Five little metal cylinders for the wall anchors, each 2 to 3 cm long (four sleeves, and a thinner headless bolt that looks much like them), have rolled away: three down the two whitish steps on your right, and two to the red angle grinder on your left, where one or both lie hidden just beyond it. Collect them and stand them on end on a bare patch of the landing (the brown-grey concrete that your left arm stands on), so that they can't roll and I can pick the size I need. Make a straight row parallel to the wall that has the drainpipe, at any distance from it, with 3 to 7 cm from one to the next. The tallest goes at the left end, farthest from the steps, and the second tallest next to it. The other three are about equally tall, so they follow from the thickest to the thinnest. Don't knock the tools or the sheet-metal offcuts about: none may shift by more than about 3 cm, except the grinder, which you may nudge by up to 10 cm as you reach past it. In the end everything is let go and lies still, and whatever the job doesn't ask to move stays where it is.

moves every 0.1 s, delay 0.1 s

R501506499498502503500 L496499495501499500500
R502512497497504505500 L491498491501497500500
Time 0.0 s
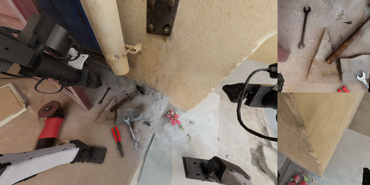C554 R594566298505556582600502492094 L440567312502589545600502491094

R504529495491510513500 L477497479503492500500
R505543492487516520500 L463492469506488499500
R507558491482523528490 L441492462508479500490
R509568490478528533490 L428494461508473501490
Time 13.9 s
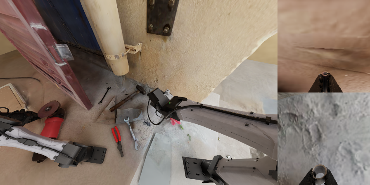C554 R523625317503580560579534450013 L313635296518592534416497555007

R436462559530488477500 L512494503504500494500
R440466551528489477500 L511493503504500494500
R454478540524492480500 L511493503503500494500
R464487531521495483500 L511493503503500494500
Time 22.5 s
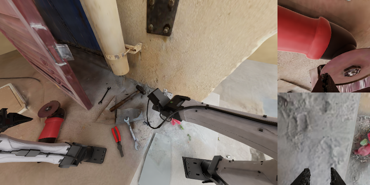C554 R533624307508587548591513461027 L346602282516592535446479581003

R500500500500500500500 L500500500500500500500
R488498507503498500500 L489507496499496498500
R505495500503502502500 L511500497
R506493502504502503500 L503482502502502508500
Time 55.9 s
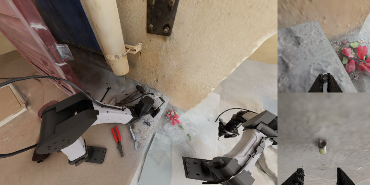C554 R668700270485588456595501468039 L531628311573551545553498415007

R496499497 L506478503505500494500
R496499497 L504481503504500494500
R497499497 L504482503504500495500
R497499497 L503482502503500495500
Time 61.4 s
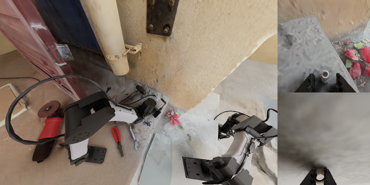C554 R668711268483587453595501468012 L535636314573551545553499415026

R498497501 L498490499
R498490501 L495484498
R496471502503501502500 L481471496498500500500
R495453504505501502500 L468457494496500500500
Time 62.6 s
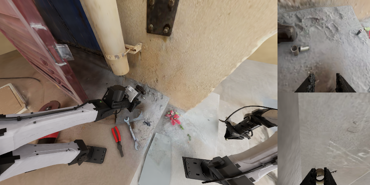C554 R648668265476592469592512463012 L491614314566561544563487423027

R450438533529497488500 L417499474487495502505
R446443535530498487500 L418500472489494502500
R442451536532498486500 L420499470491492501500
R440457538534498486500 L422498469492490501500
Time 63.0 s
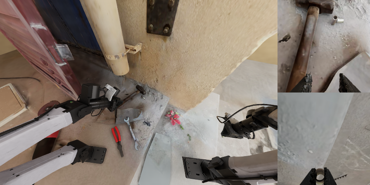C554 R628650268485598487595510470012 L462611313557567548574484435033

R436464542536497487500 L425496467494488501500
R435469546539496488500 L428493466495487501500
R432473550540495492500 L431487468497485502505
R430475553540494496500 L434479472500484503505
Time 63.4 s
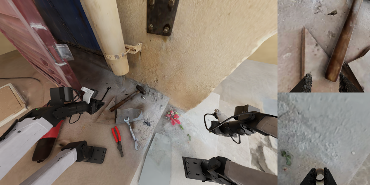C554 R604642274498599513598505481012 L432609308541571557588485456034

R429472558539494502500 L436472479502484504500
R428469560537494506500 L437471484502483505500
R427462561536494509500 L437474494501483505500
R426457561535495510500 L436478503499483504500
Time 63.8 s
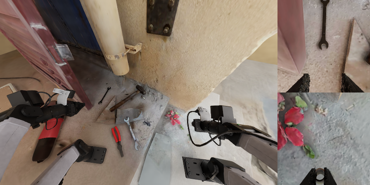C554 R579639284494593537600507498012 L405602304518573566598493481037

R428450562536496510500 L434483513498483504500
R430444564536497510500 L430485520498481505500
R431439567537499510500 L427488529498480506500
R430431573539499510500 L422489536499478506500
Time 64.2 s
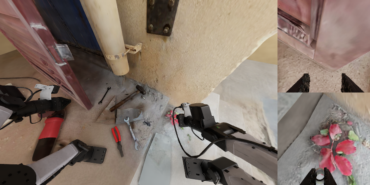C554 R556634295483583553598511513012 L383599309504577563600495499037

R427426575541500511500 L420493542500477506500
R427425573542501511500 L420497544500476505500
R430432566540502511500 L422504542498475503500
R434438559539503511500 L423509541496474502500
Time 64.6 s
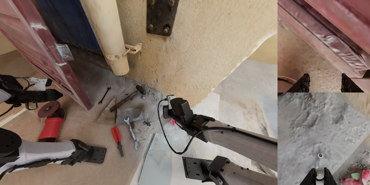C554 R535626310479569570597507522012 L359602322490582557598499519037

R446449550535504512500 L424519529491473499500
R455456542532504512500 L427528518486473495500
R470460532527504512500 L440536496481476491500
R479460525523503512500 L455543475477478487500
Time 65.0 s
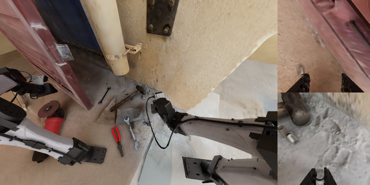C554 R520627320479555581597503523012 L334610335478587545591503540037

R488466516516502508500 L475543460478482485500
R493476509509501504500 L487539457481485486500
R493477506507500503500 L500528466486490489500
R492477506507499503500 L505519477491494493500
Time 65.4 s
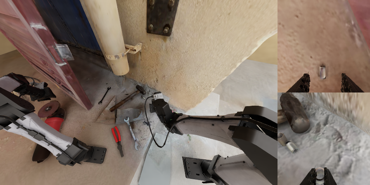C554 R520627322481550584598503521012 L323624329482595524585503553037

R491477507508499504500 L505508486496496495500
R491476507508499504500 L504503490498496496500
R491475507508499504500 L505503490498496496500
R490475507508499504500 L505503490498496496500
R490475507508499504500 L505503490498497496500
R490475507508499505500 L505503490498497496500
R490475507508499505500 L505503490498497496500
R490475507508499505500 L505503490498497496500
R490475507508499505500 L505503490498497496500
R490475507508499505500 L505503490498497496500
R490475507508499505500 L504503491498497497500
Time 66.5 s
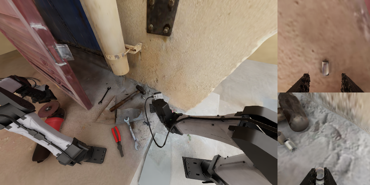C554 R520628322482551584598502520012 L323627326484597520584502555037

R491476507508499505500 L503502492498497497500
R492477507508499504500 L503502495
R494480506507499504500 L504502497
R495482505506499503500 L502501498
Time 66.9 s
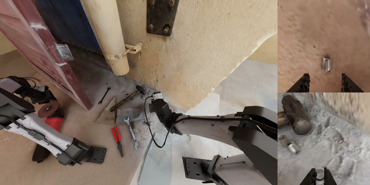C554 R519626323481549585598503521012 L323627325485597519582502557037

R495482505505499503500 L502501498
R496483505505499503500 L502501498
R496483505505499503500 L502501498
R496484504505499503500 L502501498
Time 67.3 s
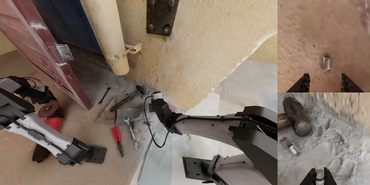C554 R518626323481549585598503521012 L324627325485597519582501557037

R496484504505499503500 L502501498
R496484504505499503500 L502501498
R496484504505500503500 L502501498
R496484504505499503500 L502501498
R497485504504500503500 L501501499
R497485504504500503500
R497486504504500503500
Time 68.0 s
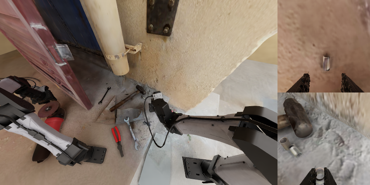C554 R518625323480548585598503521012 L324627325486597519582501557037

R497486503504500503500
R497486503504500503500
R498498502502500501500 L500510500499500499500
R499509500499499499500 L500518499498500498500
R499509500 L500518500498500497500
R499516500498499497500 L500522499497500497500
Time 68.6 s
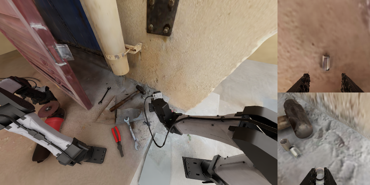C554 R518626323480548586598502521012 L324629324487598517582501557037

R499520500497499497500 L499521500498500497500
R498520500497499497500 L498517501
R498517501498499497500 L497514502499500499500
R497513502499499498500 L497512502
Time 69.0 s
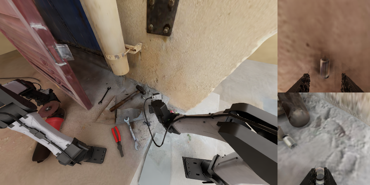C554 R519632323482552583598499521012 L325635323491599514582499557037

R497511502499499499500 L496511503500500500500
R497509502 L496509503500500500500
R497509502499500499500 L496509503
R498511501 L495508504500500500500
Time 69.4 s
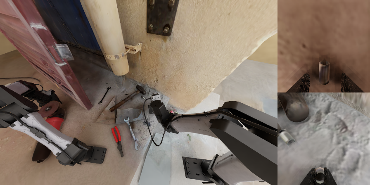C554 R519634323483553583598498521012 L326638323493599513582499557037

R499514500497499498500 L495510504
R501515498497499498500 L495511504
R501515497497499497500 L496510503
R502515496496499497500 L497511503
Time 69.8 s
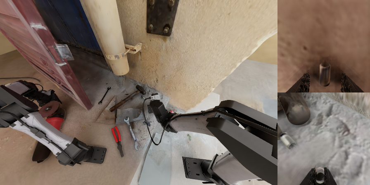C554 R518634324483552583598499521012 L325638323493599513582499557037

R502515496496499497500 L497510503
R502515496496499497500 L497510503
R502515496496499497500 L497510502
R502515496496499497500 L497510502
R502515495496499497500 L497510503
R502515495496499497500 L497511502
R502515495496499497500 L497510503
R503515495496499497500 L497511502
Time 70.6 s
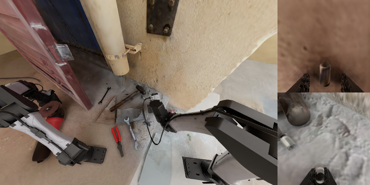C554 R517634324483552584598499520012 L325638323493599513582499557037

R501508497498499499500 L497510502
R500501500500500500500 L497510502
R500502500500500500514 L497510502500500500471
R500502499499500500514 L497510503500500500471
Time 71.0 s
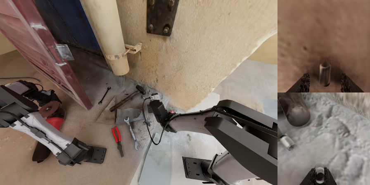C554 R517634325483552584598499520014 L325638323492599512582499557030

R500502499499500500509 L498510503500501499485
R501502499 L499510504
R500502499 L499510504
L499510504
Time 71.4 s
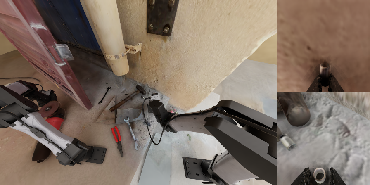C554 R517634325483552584598498520025 L324638323492599512582500558010

R501496497 L498504504501499499500
R501491495 L497497505501497498500
R502476489497496498500 L492490505503484495500
R503460482496493496500 L488484505505472493500
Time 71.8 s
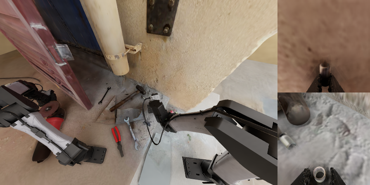C554 R518635324484553583598498520025 L324638324492599511580499559010

R497455487491484491500 L488481500507458488500
R490465491484475486500 L490480494509448485500
R481484503476468481500 L494482486509443481500
R480498509471465478500 L498485480510441478500
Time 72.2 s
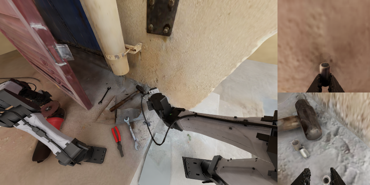C554 R514618324476556579594493534025 L317634323494599515551490585010

R479507508470463477500 L500486476510441477500
R479522501467460477500 L501486474510440476500
R485532490467462478500 L500488476510441476500
R491529485468464480500 L500488478509441476500
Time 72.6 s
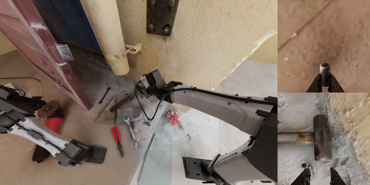C554 R504611337467574559577485562025 L314633314503598521492479597010

R498533479473471485500 L499486483509441476500
R502538476476477489500 L498485486509441476500
R507539473481485493500 L499486489508445477500
R507534477485490496500 L500486490507448477500
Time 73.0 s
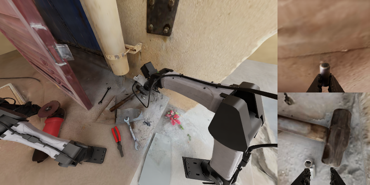C554 R501618338468588536557488581025 L311634305509595530435483574010

R506520483489494499500 L500486494507456481500
R505514486491496500500 L500487497507463484500
R506514487491498500500 L501490500506474489500
R506513488492498500500 L497488504506482495500
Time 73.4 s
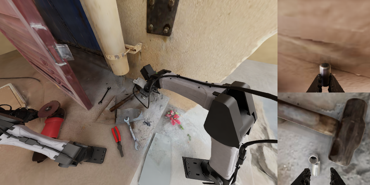C554 R501621336468590530552490585025 L311636301513592536408498538010

R506513488492499500500 L497487505505489499500
R506513488492499500500 L498487505504494501500
R506513488492499500500 L498488505503497502500
R506513488492499500500 L499488505503498502500
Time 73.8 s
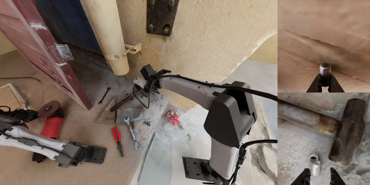C554 R501621336468590530552490585025 L311636301513591540404502527010

R506513488492499500500 L499488504503499502500
R506513488492499500500 L499487504503500503500
R505512490493499499500 L499488504503500503500
R503508493495499499500 L499488504503500503500
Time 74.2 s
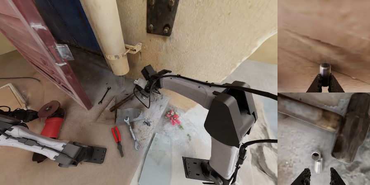C554 R502622334467591527552494585025 L311636301513591540403502526010

R501506495497499499500 L499488504503500503500
R500503496 L499488504503500503500
R500502497 L499487504503500503500
R500502498 L499488504502500502500
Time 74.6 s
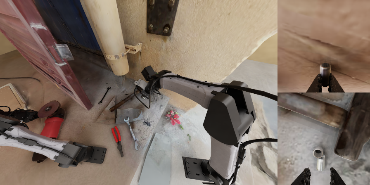C554 R503624333468591524552495586025 L311636301512591540403502526010

R500502498 L499488504
R500502498 L499488504
R500502498 L499488504502500502500
R500502498 L499488504502500502500
R500502498 L499488504502500502500
R500502498 L499488504502500502500
R500502498 L499488504502501502500
R500502498 L499488504502501502500
R500501498 L499488504502501502500
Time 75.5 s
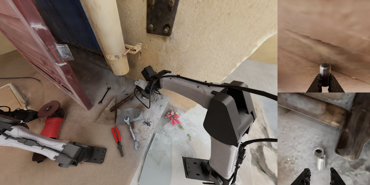C554 R503624333468592524551496586025 L311636301512591540403502525010

L499488504502501502500
L499488504502501502500
L499488504502501502500
L498489503502501502500
L498489502
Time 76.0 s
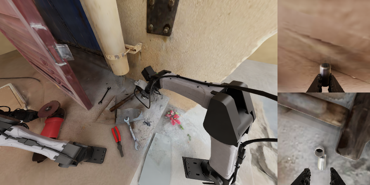C554 R503624333468592523551496586025 L311636301512590541403502525010

L498490502
L499490502
L499491501
L499491501
L498491501
L499492501
L499492501
L499493501
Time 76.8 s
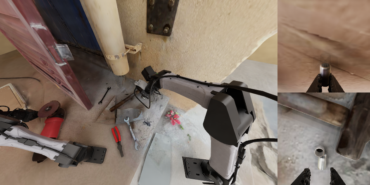C554 R503624333468592523551496586025 L310635301512590542403501525010

L499493501
R502514500498501499500 L499498501
R503527501495501497500 L499503501500500499500
R503526501495501497500 L499503501
R502525502496501498500 L499506501
R501516504498501499500 L501511500
R500510505499501500500 L502514500499500497500
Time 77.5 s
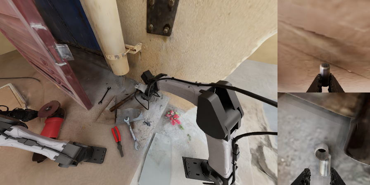C554 R504633331472594517551499586025 L310634302511590542403500525010

R500511506 L502515500499500497500
R500511506499501500500 L502515500499500497510
R499509507500501500500 L502515499499500497510
R498509507500501500500 L503516496499500496507
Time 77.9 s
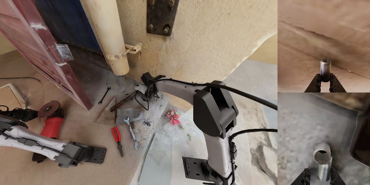C554 R504637331473595515551501586025 L310634302511590542403500525016

R498512508500501499500 L503517492498499495500
R499512507 L504517493498499495500
R500511506 L504521493498499495500
R500511504 L504523493498499494500
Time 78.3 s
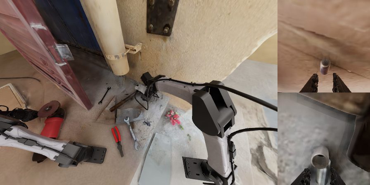C554 R504637332473595515551501586025 L310634302511590542403500525019

R500511504 L504525494498499494500
R500511504 L504528494498499494500
R501511504 L504531494498499493500
R501511504 L505533495497500493500
R500511504 L504532495498500493500
R500511504 L503528495498499494500
R501511504 L503523495498499495500
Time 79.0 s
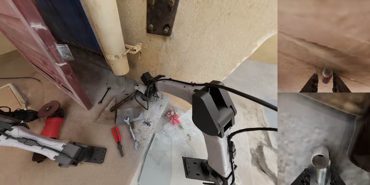C554 R504637332473595515551501586025 L310637301513590541403502525019

R500511504 L502521495498499495500
R500511504 L502521495498500496500
R501511504 L502521495498500496500
R501511504 L502521495498500496500
R500511504 L502521495498499495500
R500511504 L502521495498499495500
R500511504 L502518495498499496500
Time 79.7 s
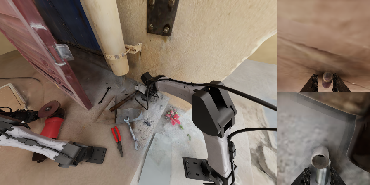C554 R504637332473595515551501586025 L310638301513590542403503525019

R500511504 L504518495498500496500
R500511504 L504518495498500496500
R500511504 L504518495498500496500
R501511504 L504518495498500496500
R501511504 L504518495498500496500
R500511504 L504518495498500496500
R500511504 L504518495497500496500
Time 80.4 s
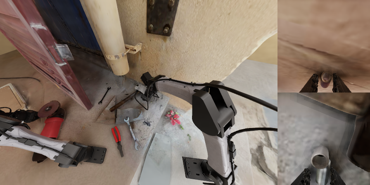C554 R504637332473595515551501586025 L310638301513590542403503525019

R501511504 L503518495497500496500
R500511504 L504518495497500496500
R500511504 L504518495497500496500
R500511504 L504518495497500496500
R500511504 L504518495497500496500
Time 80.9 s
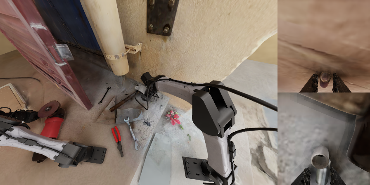C554 R504637332473595515551501586025 L310638301513589543403503524019

R502507503500500500500 L504518495497500496500
R503503502 L504518495497500496500
R503503502500500500483 L504518495497500496500
R502504502500500500483 L505517495497500497500
R502504501500500500492 L505518495496500497500
R502504501 L505518495496500497500
